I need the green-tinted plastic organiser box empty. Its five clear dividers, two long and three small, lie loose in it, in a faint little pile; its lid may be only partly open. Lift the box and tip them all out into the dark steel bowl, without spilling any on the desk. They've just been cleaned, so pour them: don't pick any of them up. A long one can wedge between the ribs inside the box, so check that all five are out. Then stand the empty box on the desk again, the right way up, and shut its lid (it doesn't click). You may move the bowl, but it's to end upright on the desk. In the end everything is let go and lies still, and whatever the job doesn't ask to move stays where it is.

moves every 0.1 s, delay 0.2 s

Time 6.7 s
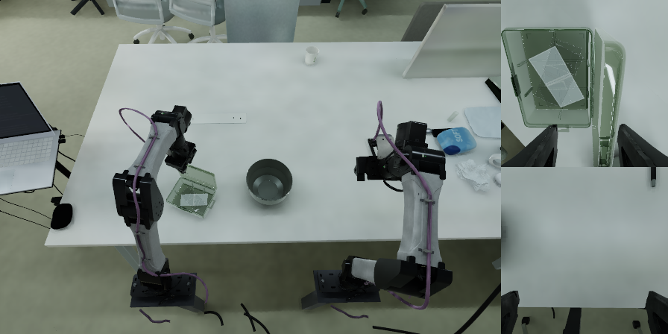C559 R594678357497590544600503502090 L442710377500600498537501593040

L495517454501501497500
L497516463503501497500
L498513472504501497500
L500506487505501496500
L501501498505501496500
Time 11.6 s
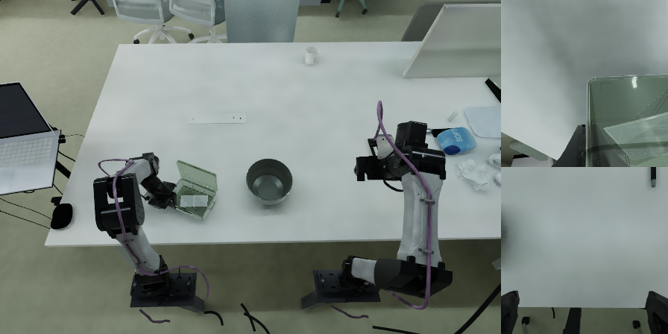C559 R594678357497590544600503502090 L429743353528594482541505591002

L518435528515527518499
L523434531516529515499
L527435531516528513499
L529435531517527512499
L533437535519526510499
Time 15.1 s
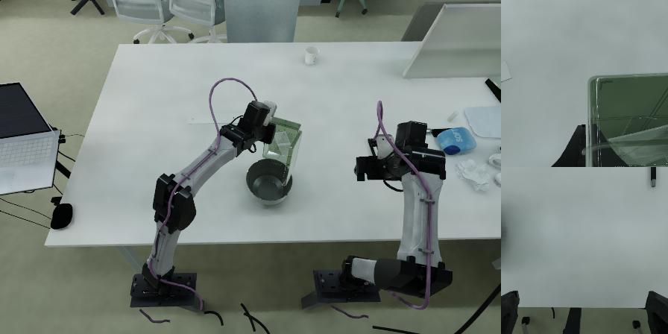C559 R594678357497590544600503502090 L519688408540561568589491456002

L498498499
L498498499
L498498499
L498498499
L498498499
L499499499
L499500499
L499502499
L499503499
L499503499
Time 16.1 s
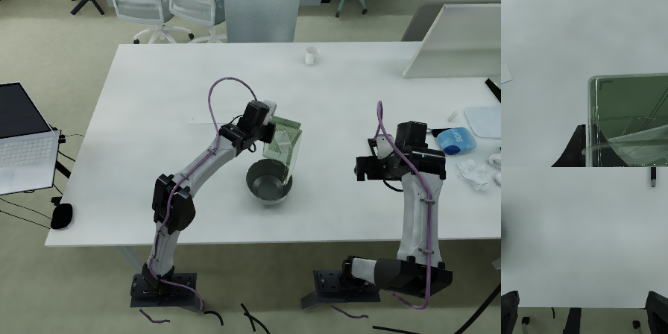C559 R594678357497590544600503502090 L519686408541561568589491456002

L505482505512501491499
L510461511526502481499
L505462504531502478499
L501461498534503476499
L496472491530503479499
L495480488526503482499
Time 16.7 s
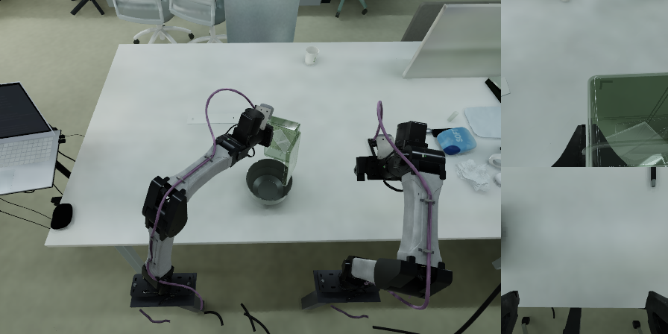C559 R594678357497590544600503502090 L518686406546546576588488454002

L495483490522503484499
L494484490520503486499
L494478490519504487499
L494473489519504487499
L494469488520504486499
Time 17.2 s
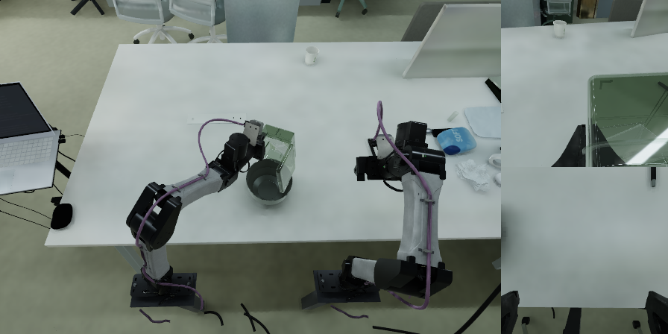C559 R594678357497590544600503502090 L514689400553522582585485449002

L493468488520503486499
L491470488519503486499
L489472488519503487499
L488474487518503487499
L487475487518503487499
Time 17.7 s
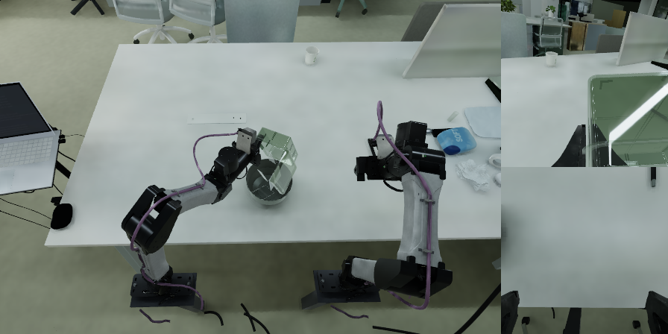C559 R594678357497590544600503502090 L512683394558500581580484443002

L486478487518503487499
L486480487517503487499
L486488488515503488499
L487497489513503489499
L492519497504503495499
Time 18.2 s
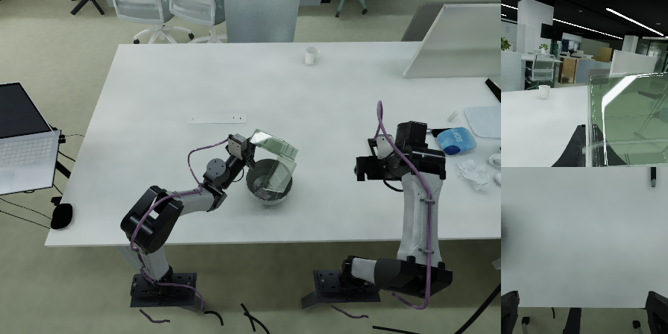C559 R594678357497590544600503502090 L507675388559476577576485437002

L496537504497502501499
L499536507494501503499
L500529507495500502499
L500522506496500501499
L500520506496500501499
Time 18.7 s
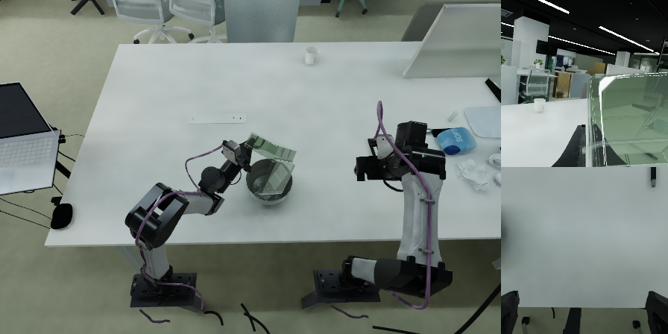C559 R594678357497590544600503502090 L505677385560468574574485434002

L500521507496500502499
L500521507496500502499
L500519506496500502499
L499512504
L499504501
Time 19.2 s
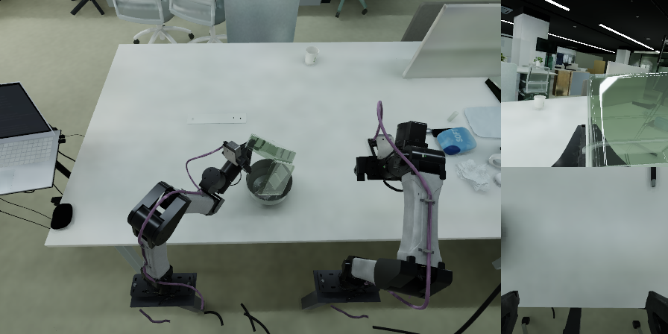C559 R594678357497590544600503502090 L505680386560470574574484434002

hold
hold
L506497507494498505499
L511494514487497510499
L519496524477495518499
L522492530471493524499
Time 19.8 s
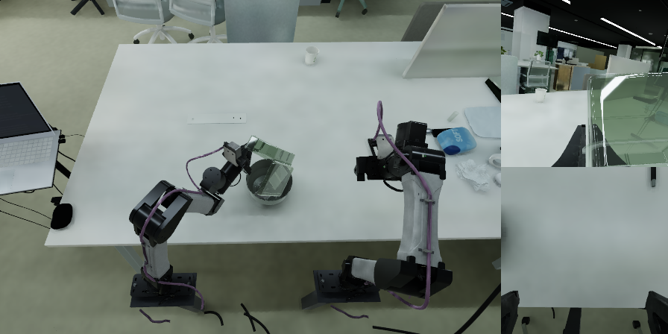C559 R594678357497590544600503502090 L505684388561476576574483435002

L521502530465492529499
L517523527458492534499
L500539518452492537499
L486546512447493539499
L464549500445493538499
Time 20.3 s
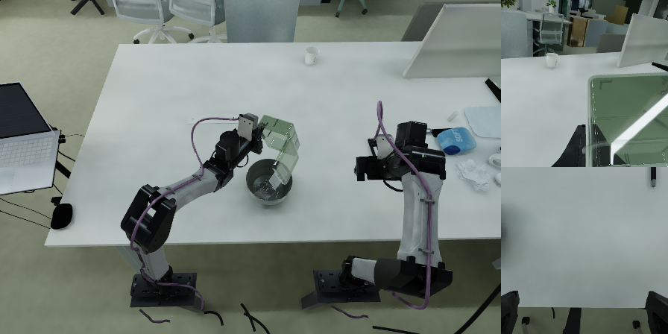C559 R594678357497590544600503502090 L514675401557511582582482445002

L447547487444493537499
L422544473446491533499
L406541461449491529499
L400545449451491525499
L404548443454493521499
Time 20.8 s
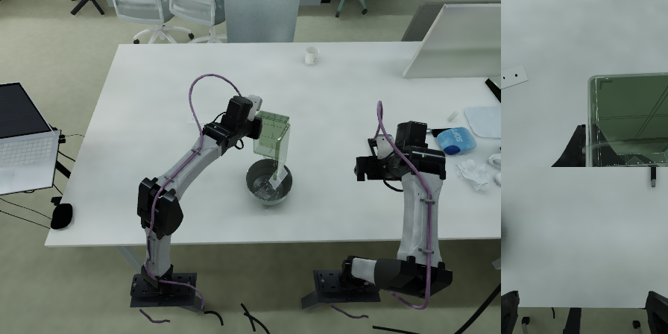C559 R594678357497590544600503502090 L505681408538562568591488460002

L419556443458496517499
L431556445462499514499
L439560450466500511499
L442562452468500509499
L444559454469499508499
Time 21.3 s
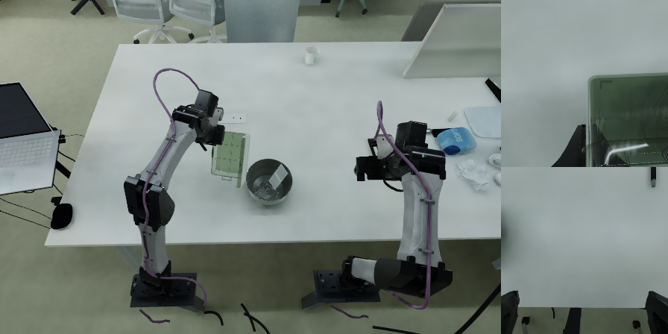C559 R594678357497590544600503502090 L469697397513592536598494480002

L445554456469499507499
L449553457468499506499
L452556455465499505499
L459553450462499505499
L466547448460500505499
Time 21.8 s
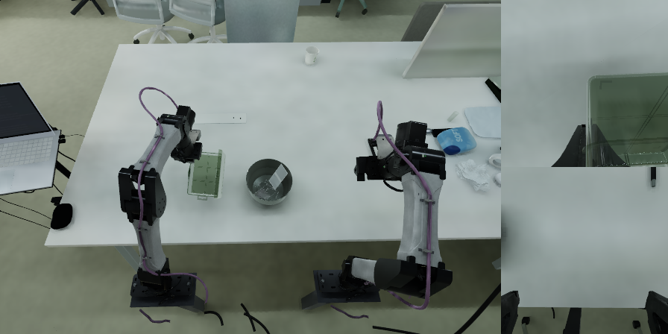C559 R594678357497590544600503502090 L445720389503600507599498490002

L475537450463501504499
L482527454467502503499
L489515461475503502499
L493507466480504501499
L496505471484504501499
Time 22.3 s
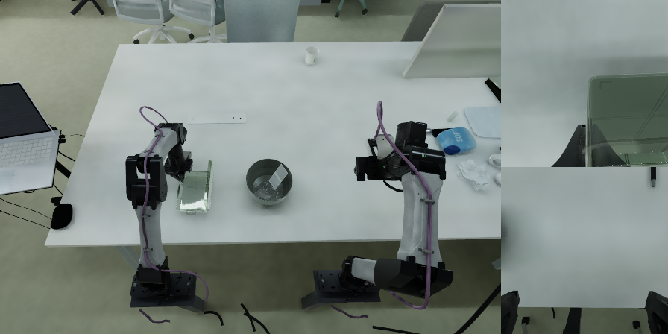C559 R594678357497590544600503502090 L433742380499596474600500497002

L497507473485504501499
L497509474486504501499
L497510474486504502499
L497509475487504502539
L496508476487504502539
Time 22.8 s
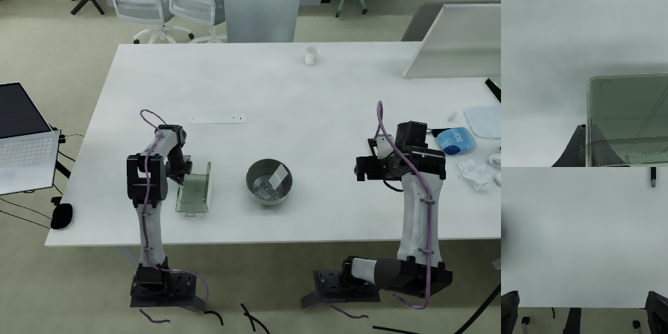C559 R594678357497590544600503502090 L433744378501595469600498497002

L497505476488504502526
L498500476488504502500
L498498476488504501500
L498497476488504501500
L499497476488503501500
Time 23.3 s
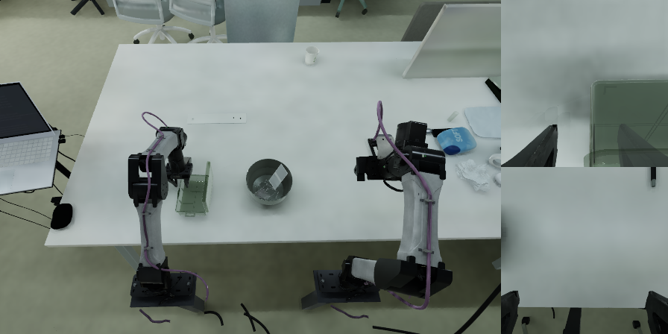C559 R594678357497590544600503502090 L433747378500595469600499497040

L499497488494503501500
L500496502501502500500
L500496505
L500496505
L500495503
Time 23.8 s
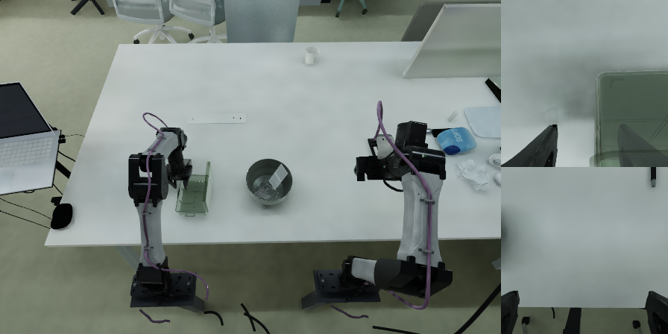C559 R594678357497590544600503502090 L432747376498594466600500494040

L500495502
L501495501
L501495501
L501495501
L500495501
L500495501
L500495501
L501495501
L501495501
L500496500
L500496500
L500497499
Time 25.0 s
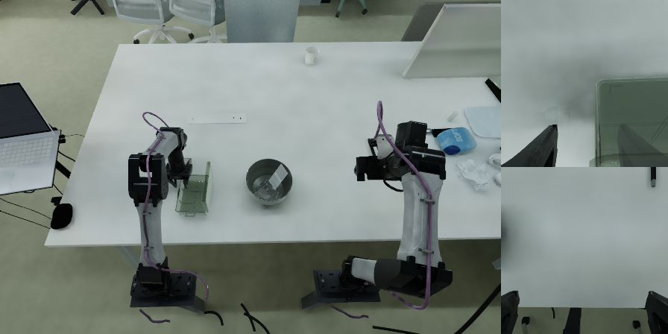C559 R594678357497590544600503502090 L432747378498595468600500493040

L501497500
L500497500
L500498500
L500498501
hold
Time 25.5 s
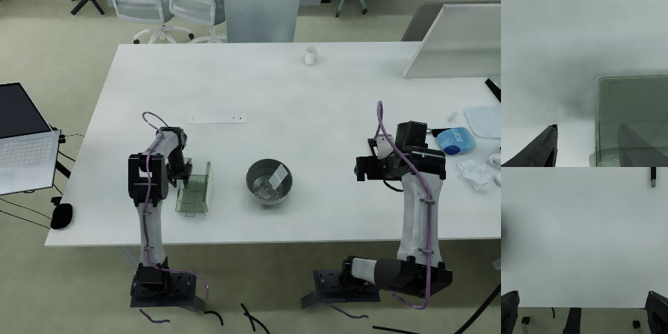C559 R594678357497590544600503502090 L432747377498594467600500493040

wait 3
L500494499
L500486497501500500500
L500475488505499499500
L501466480509499498500
L504458471513499497500
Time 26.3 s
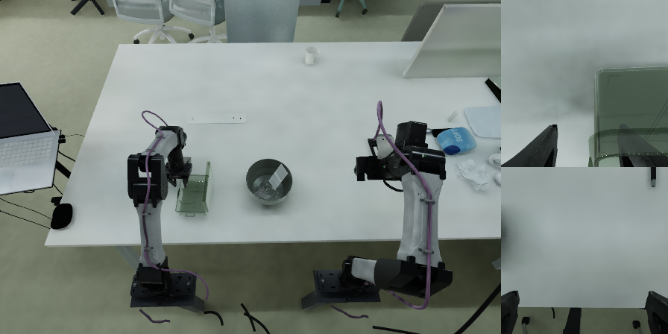C559 R594678357497590544600503502090 L432744377498595468600500493040

L508456474518499495500
L515453483519499494519
L521449492519499494519
L532452500518499494517
L543457499515499494508
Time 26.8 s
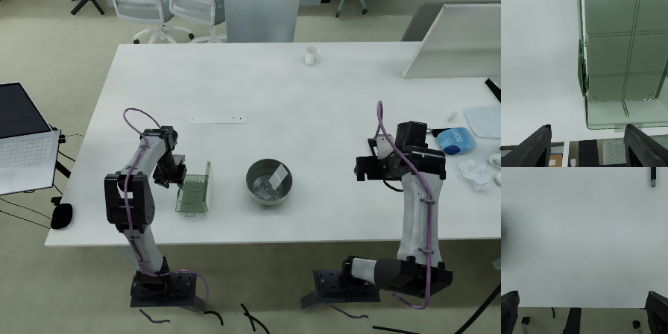C559 R594678357497590544600503502090 L433722366501599487600498494054

L555471498510498494500
L561481499508496495500
L556495501505495496500
L549503503503494497500
L529504507502494497500
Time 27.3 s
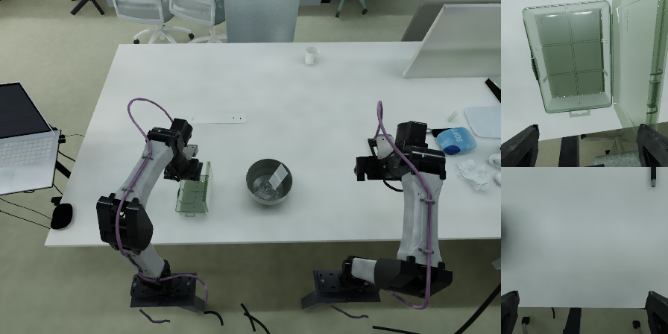C559 R594678357497590544600503502090 L452706363506600505599494489066

L515504511503494498500
L506506513502495498500
L504507512502496499500
L504507512502497499500
L504507512502498499500
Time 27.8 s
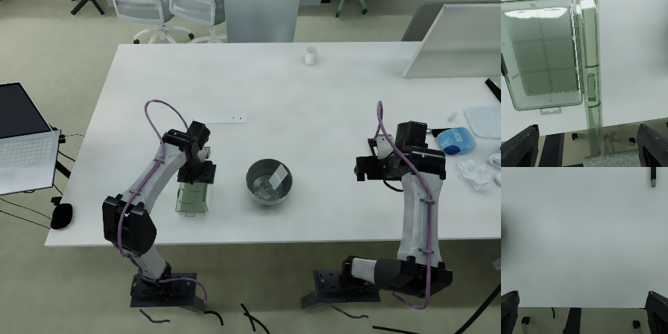C559 R594678357497590544600503502090 L461705361508600506599493491066

L504507510
L503506507
L502503504
hold
hold
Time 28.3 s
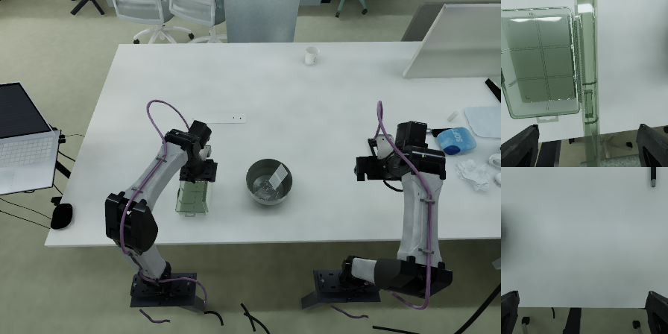C559 R594678357497590544600503502090 L462707364508599508599492493066

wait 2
L500507500499498498500
L501513501499497496500
L501525501499497492500
L500535501498497490500
L495532501499498488500
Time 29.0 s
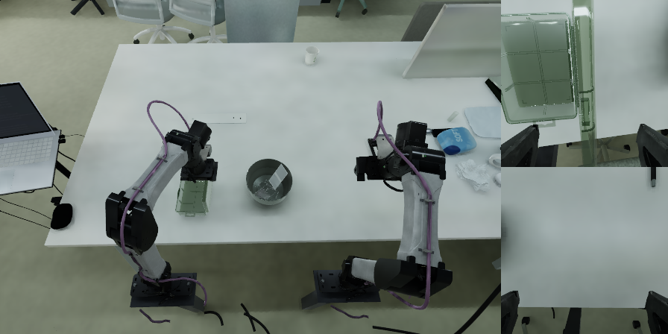C559 R594678357497590544600503502090 L463709365510599508599490494066

L494523504502499487500
L488511504503501488500
L483502503504502490500
L477497502504503493500
L472497498504503495500
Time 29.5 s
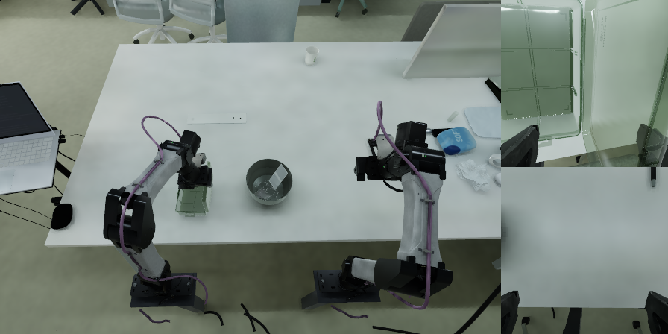C559 R594678357497590544600503502090 L458721365521598505598479501066

L465502496503504498500
L461507494502504501500
L459516494502505505500
L459523494502505509500
L463531495502505512500
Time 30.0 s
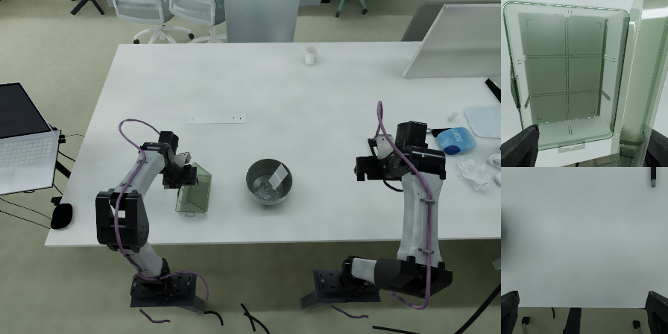C559 R594678357497590544600503502090 L444723366524597507597475502066

L467535497501505514500
L475534499501504512500
L481532499501503510500
L486525499501502506500
L489519499501502504500
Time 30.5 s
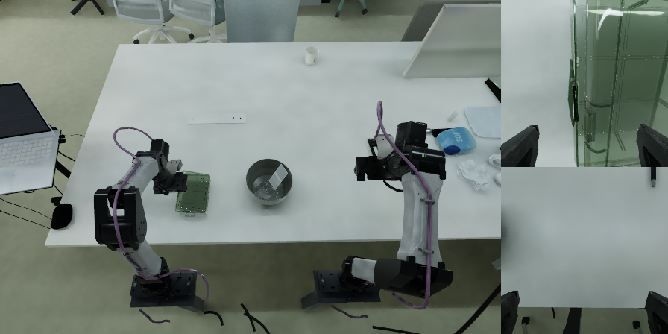C559 R594678357497590544600503502090 L433734365513599507599487499066

L492513500501502503500
L495509497
L496508495
L497508495
L497508495
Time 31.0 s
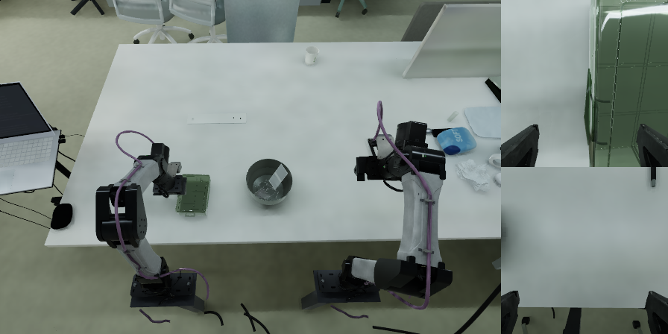C559 R594678357497590544600503502090 L431738366510599509600490498066

L497508495
L497508495
L497507494
L497507494
L497507494
